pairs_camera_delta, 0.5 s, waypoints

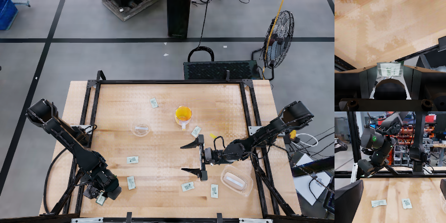R 67 188 818, -100 2 1, -2 -91 41, 80. L -289 374 899, -9 84 53, 91 29 -31, 37. Camera 1049, -1 -42 -91

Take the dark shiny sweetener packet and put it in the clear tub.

R: position x=-16 y=-7 z=-15 rotation rx=+0.7 ry=+1.4 rz=+1.5 | L: position x=+12 y=-14 z=-14 rotation rx=-1.3 ry=+2.0 rz=-1.3 grip=-10
